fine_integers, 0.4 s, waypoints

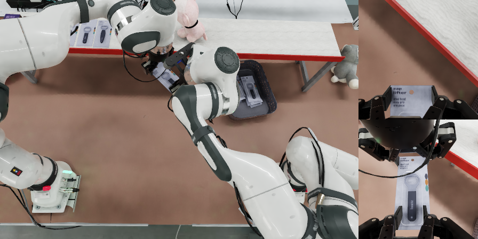R 302 -31 338, 37 34 -87, 67 -74 0, 40. L 390 52 318, 15 12 -98, 68 -73 2, 68. Camera -165 -25 1075, 40 -2 -92, 0 -100 2
30205,-3080,33829,-26772,-10253,-7083,4025,38971,5246,31848,-28600,-11206,-2892,6814

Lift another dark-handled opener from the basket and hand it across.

32939,-15774,25438,-27530,-6850,-8610,3999,48976,12347,33695,-30018,-7711,-2934,2827
